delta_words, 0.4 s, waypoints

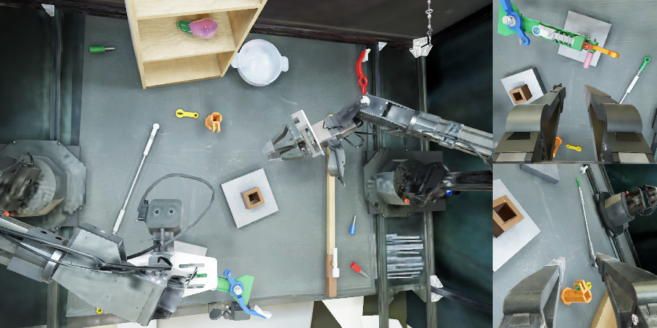R 234 685 72, -78 44 -44, -59 -74 32, 32. L 28 601 -147, 18 98 -8, -98 18 -3, 20. Camera 850, 25 96 7, 97 -26 0

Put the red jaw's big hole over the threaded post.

R right 94 down 41 away 145 tipaway 23 ccw 1 tipright 13 open 1 L left 117 down 26 away 55 tipaway 2 cw 25 tipright 15 open 1
